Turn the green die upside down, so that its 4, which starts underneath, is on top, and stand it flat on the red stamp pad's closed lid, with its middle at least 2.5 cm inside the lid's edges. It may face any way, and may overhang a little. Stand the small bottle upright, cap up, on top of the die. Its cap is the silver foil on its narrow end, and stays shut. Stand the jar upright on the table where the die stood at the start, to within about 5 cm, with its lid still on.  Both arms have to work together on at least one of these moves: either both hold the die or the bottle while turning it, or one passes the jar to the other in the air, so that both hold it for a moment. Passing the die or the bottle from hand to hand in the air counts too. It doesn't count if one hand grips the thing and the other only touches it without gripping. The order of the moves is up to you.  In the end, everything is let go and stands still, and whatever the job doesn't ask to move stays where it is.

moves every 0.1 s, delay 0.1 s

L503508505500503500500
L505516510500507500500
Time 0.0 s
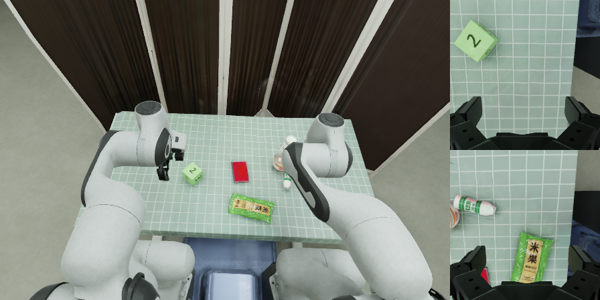C556 R578716362502600495497496400085e572628246 L452713370499600498497498400085e448628253

L512535523500515500500
L517554533500522500500
L522571541499528500500
L523581546498531500500
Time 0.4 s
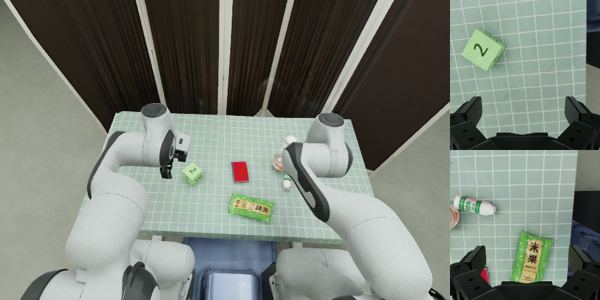C556 R578716362502600495497496400085e572628246 L455720376499600502483502402085e447625260

L523583548497533500500
L522583550497533501500
L519574547497530501500
L517565545498526501500
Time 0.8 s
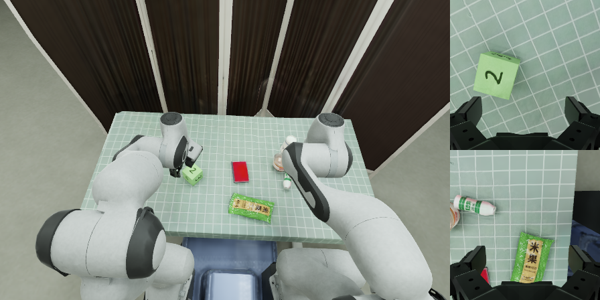C556 R578716362502600495497496400085e572628246 L464744389500600502449501414085e449621286

L512551537498520501500
L509539530499515500500
L505524521499510500500
L502514513499506500500
